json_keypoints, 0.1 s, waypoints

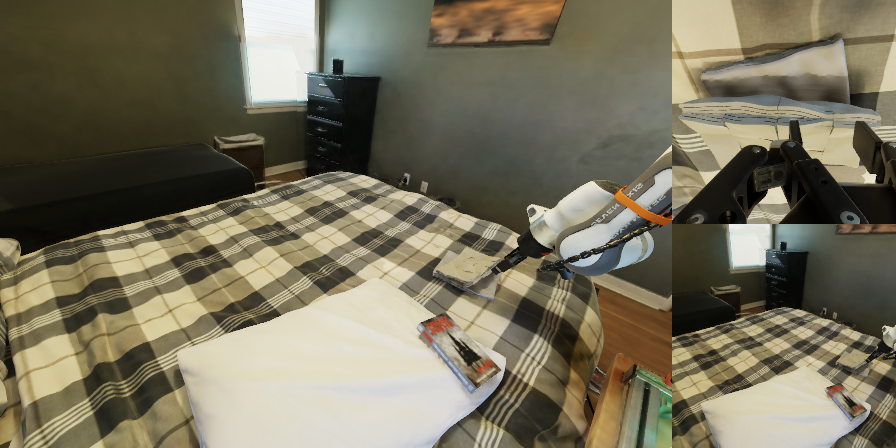R 404 -321 206, 37 -10 -93, 7 99 -8, 44. Camera 263 485 710, 64 -57 -52, -64 -77 5
{"arm": {"points": [360.4, -309.1, 317.1, 402.3, -352.5, 208.5, 406.7, -288.8, 203.6]}}

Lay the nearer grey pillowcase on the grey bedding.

{"arm": {"points": [336.5, -353.7, 244.1, 395.3, -392.3, 141.7, 400.0, -328.5, 140.4]}}
